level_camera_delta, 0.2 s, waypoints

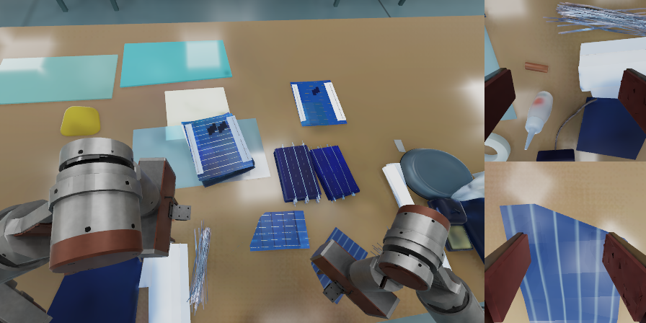R 259 639 -10, 4 100 -5, -69 7 72, 50. L -128 508 104, 1 100 1, 4 1 -100, 71. Camera 676, 5 89 44, 100 -5 0

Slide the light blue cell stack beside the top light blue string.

R515501522490495516501 L500500500500500500499
